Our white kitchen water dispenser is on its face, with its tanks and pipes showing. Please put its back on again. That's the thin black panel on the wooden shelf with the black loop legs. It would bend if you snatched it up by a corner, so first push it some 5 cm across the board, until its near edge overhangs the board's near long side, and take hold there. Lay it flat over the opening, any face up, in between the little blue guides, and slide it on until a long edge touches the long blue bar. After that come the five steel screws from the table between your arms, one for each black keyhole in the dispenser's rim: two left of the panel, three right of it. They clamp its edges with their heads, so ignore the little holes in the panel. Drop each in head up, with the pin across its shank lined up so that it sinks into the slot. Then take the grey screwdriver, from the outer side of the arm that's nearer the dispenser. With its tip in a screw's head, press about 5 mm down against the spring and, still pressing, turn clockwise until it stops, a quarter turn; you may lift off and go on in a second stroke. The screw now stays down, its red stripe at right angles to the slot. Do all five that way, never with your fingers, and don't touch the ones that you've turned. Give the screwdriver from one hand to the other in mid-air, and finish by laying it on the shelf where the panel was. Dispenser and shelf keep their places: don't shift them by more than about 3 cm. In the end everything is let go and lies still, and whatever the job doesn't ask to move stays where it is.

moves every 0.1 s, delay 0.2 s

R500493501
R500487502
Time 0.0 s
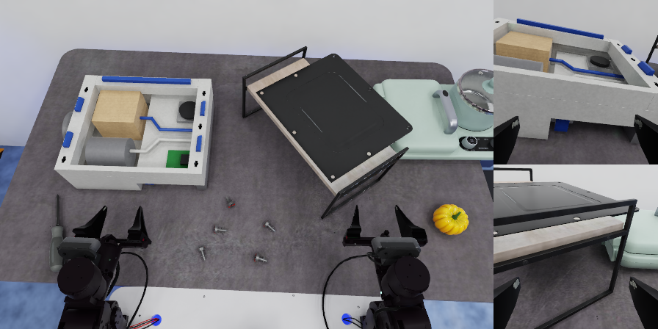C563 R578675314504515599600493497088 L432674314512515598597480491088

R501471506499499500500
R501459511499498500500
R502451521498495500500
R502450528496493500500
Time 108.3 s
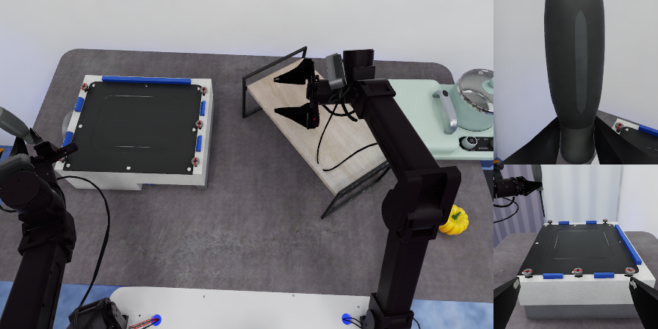C563 R518644371401512503503503600088 L387639345445498583583491555025

L493498505495460501490
L494503504496463502490
L496507502496467502490
L497508500498477502490
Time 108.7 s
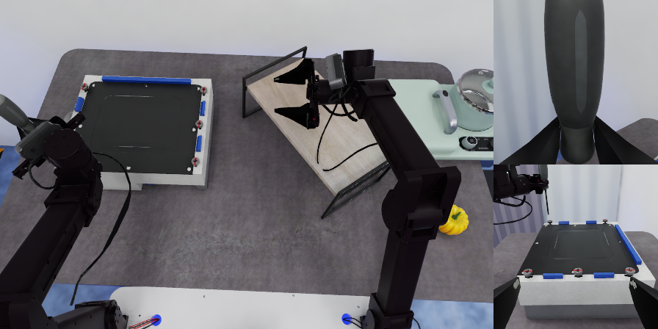C563 R518644371401512503503503600088 L385640349413502550550498587025

L498506499499484502490
L499502499501492501490
L500499500501497500490
L500498500
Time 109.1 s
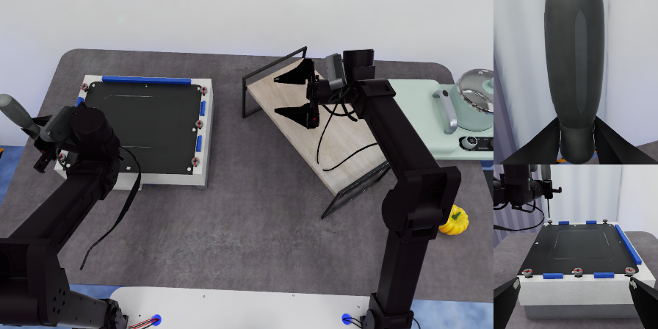C563 R518644371401512503503503600088 L384643349404501529529504596025

hold
hold
hold
L500500500
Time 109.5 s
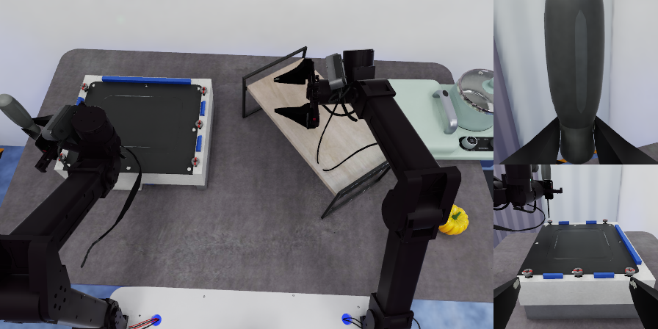C563 R518644371401512503503503600088 L384643349404501529529504596025

L501503500
L501506501
L501510501
L500509500
L500508500
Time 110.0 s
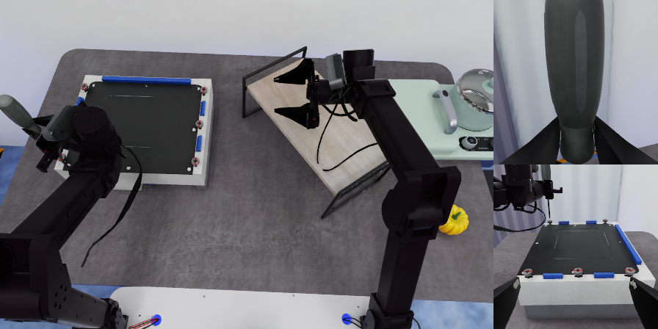C563 R518644371401512503503503600088 L385644349404500529529503596025

L500508500
L500510500
L500508500
L500507500
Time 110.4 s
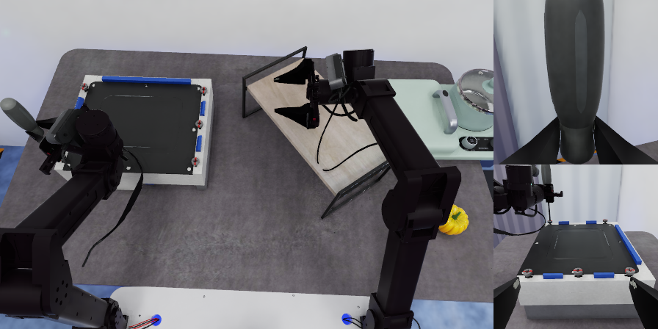C563 R518644371401512503503503600088 L385646349404500529529503596025

L500510500
L500509501
L501507501
L501506501
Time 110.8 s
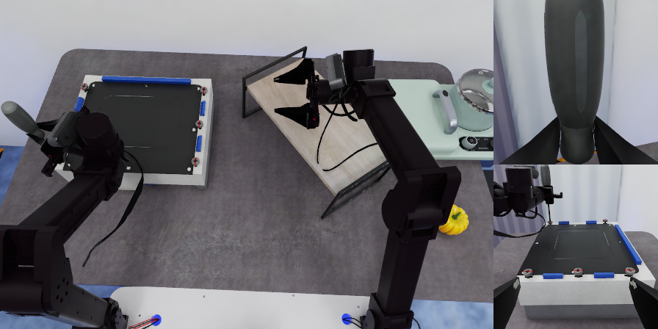C563 R518644371401512503503503600088 L384647349404500528528501596025

L500506501
L500506501
L501505501
L501505502
L500504501
